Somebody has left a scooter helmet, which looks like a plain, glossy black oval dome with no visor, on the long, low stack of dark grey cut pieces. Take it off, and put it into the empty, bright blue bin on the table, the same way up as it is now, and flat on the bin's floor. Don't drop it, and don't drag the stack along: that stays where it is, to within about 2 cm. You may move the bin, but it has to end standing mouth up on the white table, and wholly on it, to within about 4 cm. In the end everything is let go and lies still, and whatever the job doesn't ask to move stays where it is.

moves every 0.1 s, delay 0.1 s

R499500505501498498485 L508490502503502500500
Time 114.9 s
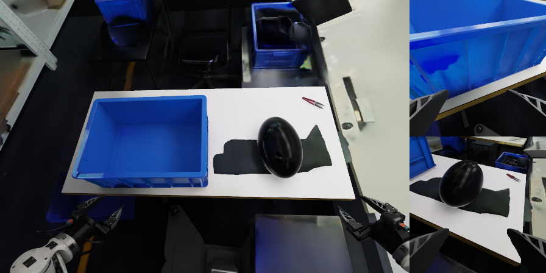C564 R603684269472558576593496537083e573665162 L404687273535558574591498459083e430663163

R498500511503496496486 L516479505506503500500
R498501517504494493479 L527468509507506501500
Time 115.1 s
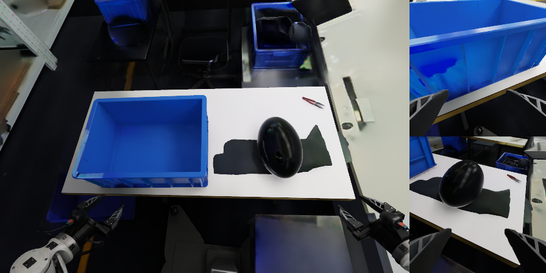C564 R603684271471557577591493540070e574665163 L407683274536555575590499457083e430663163

R497501520504492491485e517496504 L535463511508508501500e495495497
R495501523503490491478e523494507 L542461515508511501500e487494500
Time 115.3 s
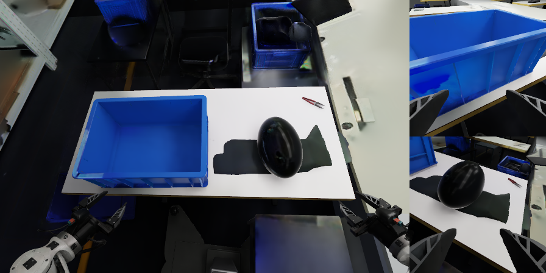C564 R603683276471557577588485544056e577664165 L414675276541550576588503452083e430663163

R495503523502489490484 L547465516506514502500
R496502525502488490478 L552468520505516502500
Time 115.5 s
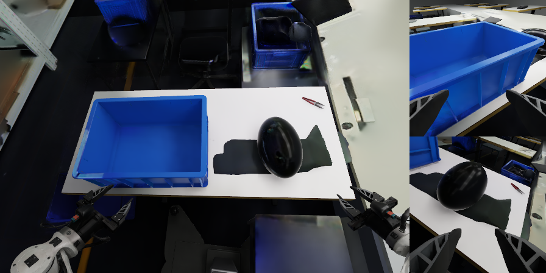C564 R602684280469558575583478551042e582663167 L424668280547548574582506444083e426663165

R495501526502488490485 L554473522504517501500
R495501526501487490479 L555479524503518502500
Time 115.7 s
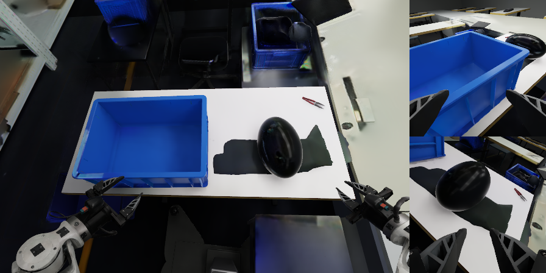C564 R601685286467560573576471558028e587663171 L435662284556546569575508434083e420663171

R495501525500486490485 L556483525502518503500
R496502525499486489478 L557489525501519503500e458493553
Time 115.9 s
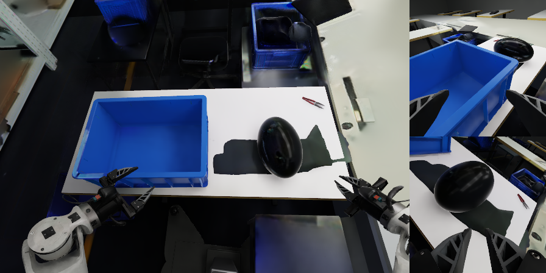C564 R600685291464562570567465566015e593661175 L447658290564547561565511425083e411663180

R496502525499485490485 L556494526500520503500e461489560
R495502525498484490500e532480529 L554501527499519504500
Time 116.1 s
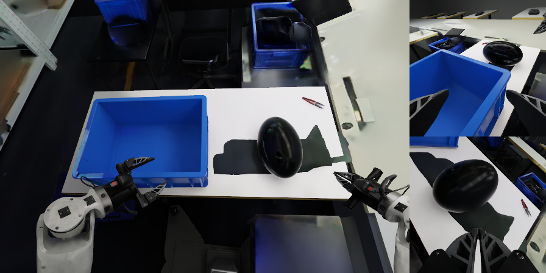C564 R599685296462565565556461573000e599658181 L460657295571548551552512416083e404661193

R496502525498485489500e531477530 L554504528500518505500
R496502524498485489500 L554509527499517507500
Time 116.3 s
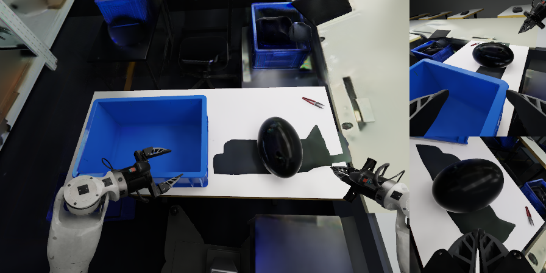C564 R598685301460570560544458579000e605654188 L472658301576551541540514409083e399659208

R496502524497484490500 L553511527499516508500
R497501525497484490500 L552514528500514509500
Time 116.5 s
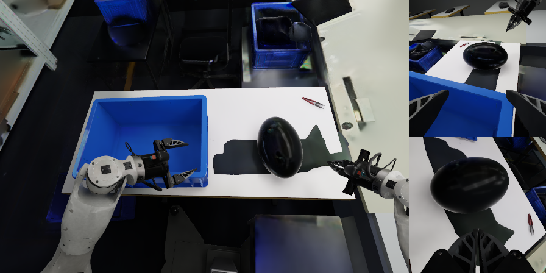C564 R597686306459574553531456585000e611649195 L483660306577556531527515405083e399657223

R497501525497484489500 L553516526499513509500
R497501525497484489500 L553519525499511511500
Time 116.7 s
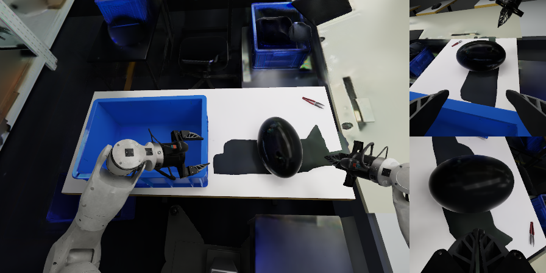C564 R596686311459578547517456588000e614644203 L495664312576561523517516403083e405655237

R497500526497484489500 L551521525500509513500
R497499527497484489500e498491545 L551524523499506516500
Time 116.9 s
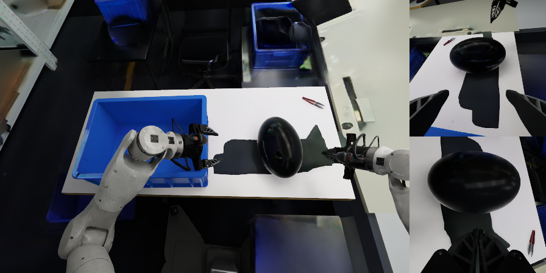C564 R596687315461583539502458591000e615641212 L506668317571568518508518402083e413653249

R496498528498484490500e493494545 L550526522499503518500
R497498527498485489500 L550528519500500520500
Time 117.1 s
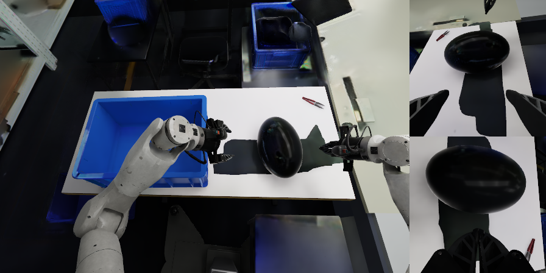C564 R595688321463587533488461591000e613641221 L517674322562577516503518402083e423650259

R495498527498485489500 L548530519500496522500
R495497523498487492500 L540526514500494520500
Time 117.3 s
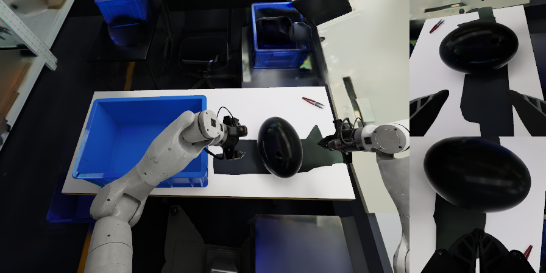C564 R594688326467591527474464590000e610641230 L528680325548586518503519402083e436645267

R497498519498491493500e493487527 L530522511500493518500
R499499513499494495500e499484517 L520516508500494514500
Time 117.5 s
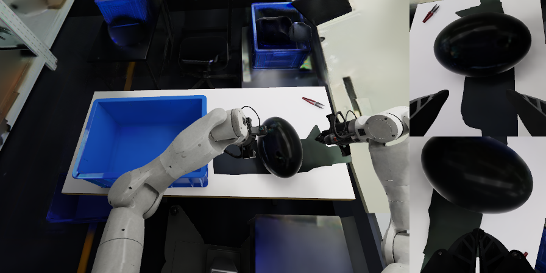C564 R593688330470592523466467588000e608639236 L535684328535591521505520402083e448642270

R500499509500495496500 L514512504500495510500
R501499505 L507508500498497504500
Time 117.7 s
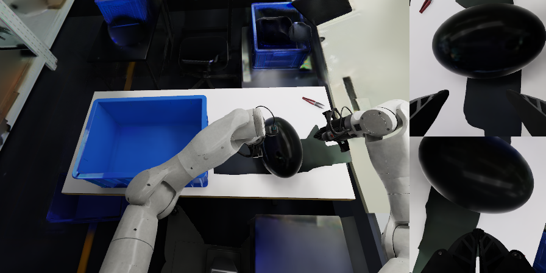C564 R594688331472593522462468587000e608637239 L537687329527594523507522403083e457643270

R498500502 L503504498
hold
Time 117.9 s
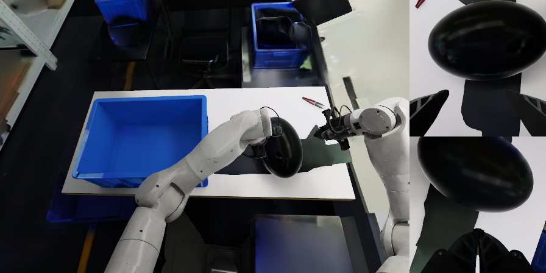C564 R593688332472593522461468586000e607637239 L538688329526594521507520402083e460644269

hold
hold
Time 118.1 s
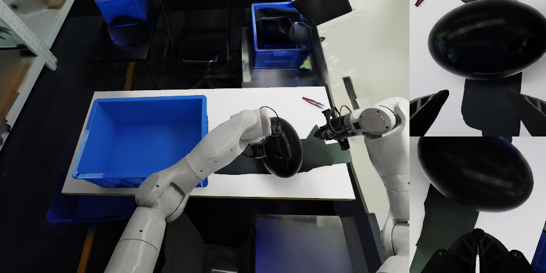C564 R593688332472593522461468586000e607637239 L538688329526594521507520402083e460644269

R499512500 L500511500
R498524500 L500524500
R496540498 L500540498500499500500
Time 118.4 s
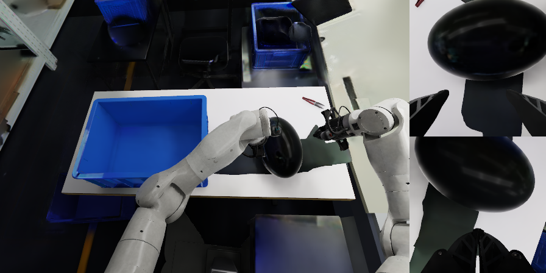C564 R593692332472593522461468586000e607638239 L538692329526594522507521402083e461647268

R495547498499498499500e496508499 L502547499
R492545496e496507500 L504544498
